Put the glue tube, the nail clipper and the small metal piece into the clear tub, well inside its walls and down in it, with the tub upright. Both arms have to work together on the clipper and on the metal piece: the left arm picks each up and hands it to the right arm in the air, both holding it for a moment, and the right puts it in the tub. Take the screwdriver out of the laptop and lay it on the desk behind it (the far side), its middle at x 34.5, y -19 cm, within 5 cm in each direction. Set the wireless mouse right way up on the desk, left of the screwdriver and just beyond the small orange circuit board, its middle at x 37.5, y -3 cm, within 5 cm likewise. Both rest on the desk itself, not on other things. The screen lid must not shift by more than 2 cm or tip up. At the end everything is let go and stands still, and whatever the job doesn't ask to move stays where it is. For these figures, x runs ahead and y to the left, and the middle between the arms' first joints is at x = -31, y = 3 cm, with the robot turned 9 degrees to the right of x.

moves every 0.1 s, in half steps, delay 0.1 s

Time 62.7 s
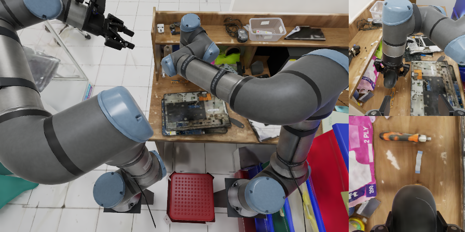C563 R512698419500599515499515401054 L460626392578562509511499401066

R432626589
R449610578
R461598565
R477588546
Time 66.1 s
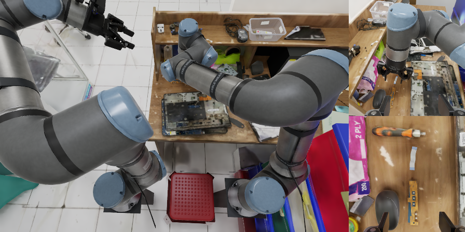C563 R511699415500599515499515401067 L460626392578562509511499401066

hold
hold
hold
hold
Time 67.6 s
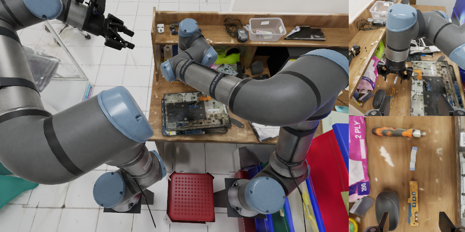C563 R511699416500599515499515401067 L460626392578562509511499401066

done
